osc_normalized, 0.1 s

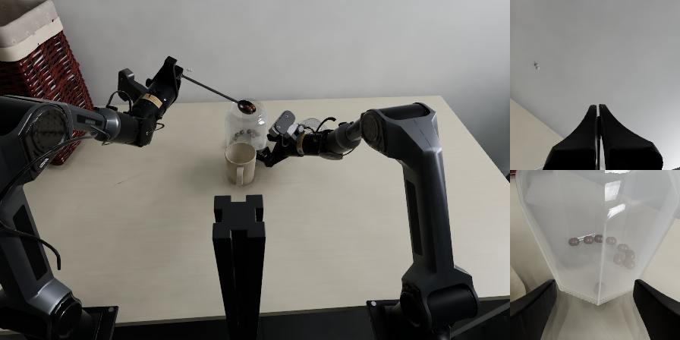R 489 -59 28, 51 72 -48, 82 -57 0, 79. L 523 158 245, 96 -26 3, -13 -36 92, 3. Camera -154 -5 651, 66 -3 -75, -3 -100 2

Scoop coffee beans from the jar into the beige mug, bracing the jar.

[0.000, 0.000, 0.000, 0.000, 0.000, 0.000, -0.61, -0.103, 0.001, -0.033, 0.035, 0.007, -0.007, 1.00]
